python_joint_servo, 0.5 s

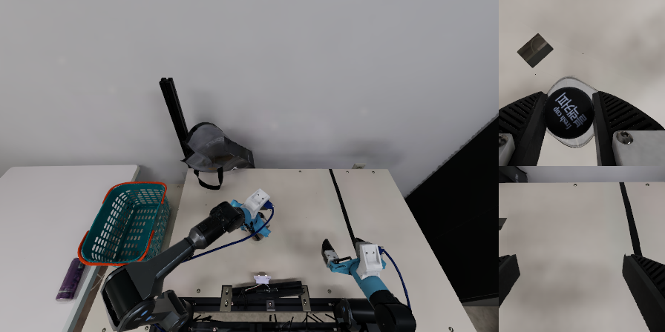R joints -4 10 -20 10 42 -8, 184 -264 315, 88 8 -47, 7 -100 -4, 95. L joints -46 83 -67 1 46 -1, 273 15 315, 40 -38 -83, -70 -72 0, 37. Camera -61 52 1014, 64 0 -77, 0 -100 0
right.servo_j([-0.068, 0.180, -0.342, 0.168, 0.736, -0.139])
right.gripper.move(0.095)
left.servo_j([-0.800, 1.440, -1.176, 0.013, 0.811, -0.012])
left.gripper.move(0.037)

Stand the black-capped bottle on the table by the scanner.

left.servo_j([-0.801, 1.461, -1.141, 0.007, 0.755, -0.003])
left.gripper.move(0.000)
